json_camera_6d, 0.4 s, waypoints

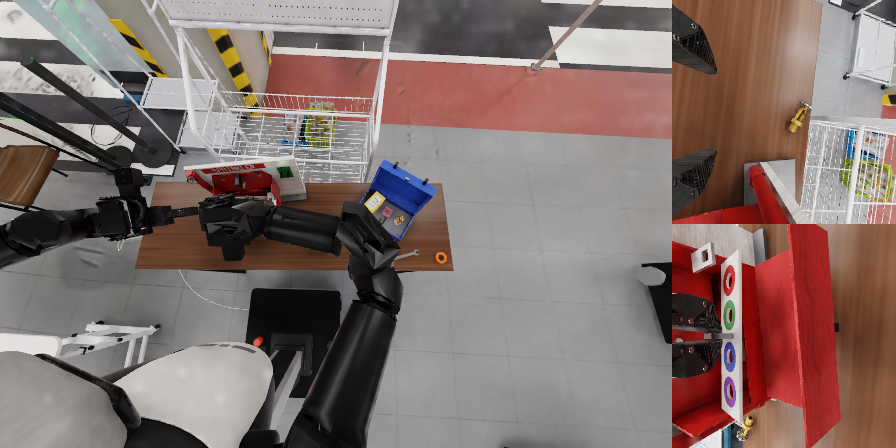R -297 -80 700, -13 -27 95, -99 6 -12, 6. L -521 -44 732, -4 -15 99, 99 -11 2, 77. Camera 854, 0 -26 -97
{"right": {"position": [-0.297, -0.080, 0.700], "rotation": [0.025, 0.960, 0.279, -0.991, 0.060, -0.120], "gripper": 0.006}, "left": {"position": [-0.521, -0.044, 0.732], "rotation": [-0.105, -0.983, -0.152, 0.994, -0.109, 0.021], "gripper": 0.077}}

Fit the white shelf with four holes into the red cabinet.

{"right": {"position": [-0.302, -0.096, 0.713], "rotation": [0.091, 0.966, 0.242, -0.994, 0.103, -0.035], "gripper": 0.000}, "left": {"position": [-0.521, -0.044, 0.732], "rotation": [-0.104, -0.983, -0.152, 0.994, -0.108, 0.021], "gripper": 0.077}}
